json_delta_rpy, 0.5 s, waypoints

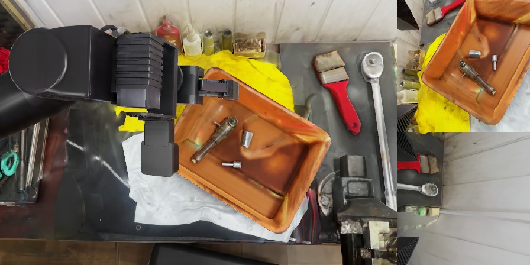R 487 -331 219, 81 21 -55, 27 -96 2, 103. L 404 109 228, 34 -21 -92, -9 96 -25, 103. Camera 152 32 866, 27 10 -96, 22 -97 -4

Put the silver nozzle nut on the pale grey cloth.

{"left": {"position": {"x": 3.9, "y": 58.3, "z": -23.7}, "rotation": {"roll": 14.8, "pitch": -2.1, "yaw": -5.0}}}
